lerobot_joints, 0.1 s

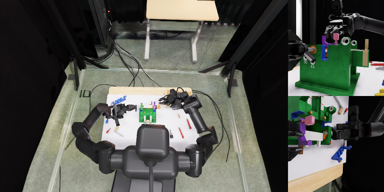R joints -28 -34 28 -93 -15 21 73, 480 -88 151, 1 87 -49, 100 1 3, 17. L joints -36 51 -61 -71 -57 -52 37, 447 132 98, 26 -97 -2, -1 2 -100, 20. Camera -88 36 1337, 46 1 -89, 3 -100 1
{"right_j1.pos": -27.8, "right_j2.pos": -34.5, "right_j3.pos": 28.4, "right_j4.pos": -92.7, "right_j5.pos": -15.2, "right_j6.pos": 21.4, "right_j7.pos": 73.0, "right_grip.pos": 16, "left_j1.pos": -36.5, "left_j2.pos": 50.9, "left_j3.pos": -60.8, "left_j4.pos": -70.5, "left_j5.pos": -57.2, "left_j6.pos": -52.1, "left_j7.pos": 37.0, "left_grip.pos": 19}

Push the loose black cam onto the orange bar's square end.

{"right_j1.pos": -27.8, "right_j2.pos": -34.5, "right_j3.pos": 28.4, "right_j4.pos": -92.7, "right_j5.pos": -15.2, "right_j6.pos": 21.4, "right_j7.pos": 73.0, "right_grip.pos": 15, "left_j1.pos": -35.8, "left_j2.pos": 50.5, "left_j3.pos": -60.2, "left_j4.pos": -69.9, "left_j5.pos": -56.6, "left_j6.pos": -52.2, "left_j7.pos": 37.0, "left_grip.pos": 0}
